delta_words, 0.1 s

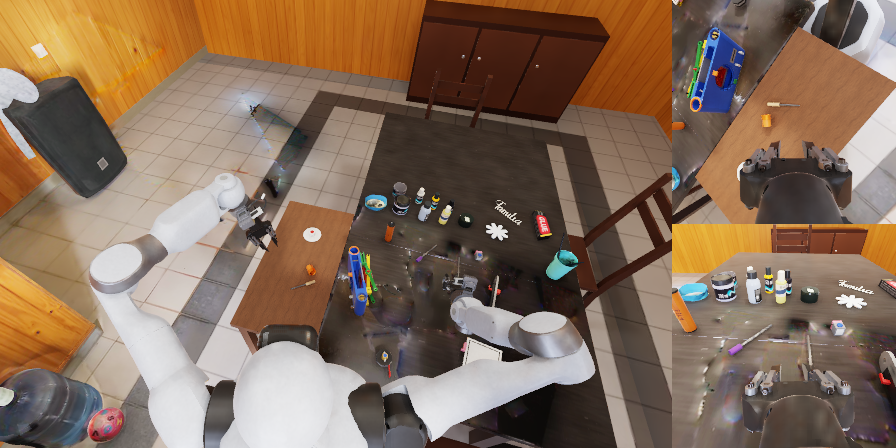R 475 1112 657, 18 58 79, 98 -2 -21, 35. L -207 969 680, 32 95 -2, -87 28 -40, 35. Camera 1162, 2 77 63, 100 -2 0

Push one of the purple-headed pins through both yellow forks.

R right 28 down 22 near 26 tipaway 3 cw 4 open 1 L right 0 open 1
